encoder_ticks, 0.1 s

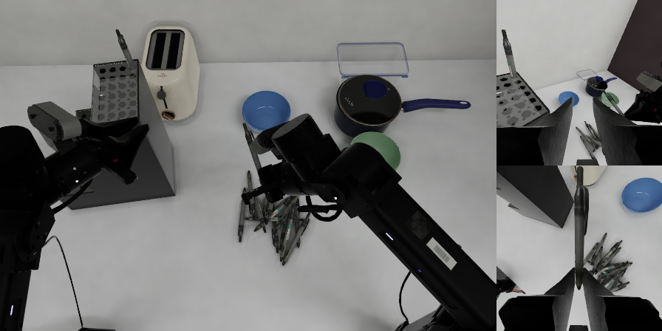R joints 43 93 108 -69 -4 18, 288 -24 258, 34 45 -83, 49 -83 -26, 10. L joints -3 63 80 -31 37 -3, 320 177 394, 72 -65 -23, -61 -76 23, 25. Camera 0 0 902, 44 1 -90, 0 -100 -1
2539,3105,3276,1258,2008,2248,10,2009,2770,2957,1691,2473,2009,25

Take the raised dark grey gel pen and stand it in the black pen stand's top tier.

2534,3067,3254,1292,1981,2146,0,1914,2723,2914,1697,2382,1898,26
